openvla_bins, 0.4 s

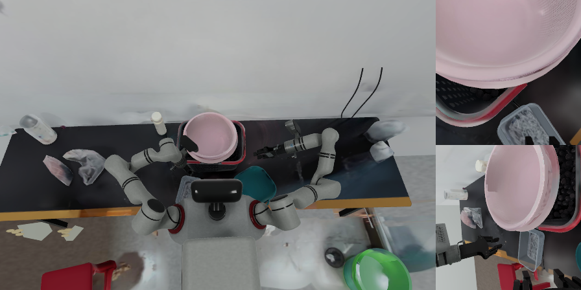R 190 49 1187, -83 26 49, 56 38 74, 35. L -151 134 1294, 14 38 92, 71 61 -36, 23. Camera 1435, 0 -45 -89

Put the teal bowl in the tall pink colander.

128 128 128 128 128 128 143 107 146 140 116 119 97 96
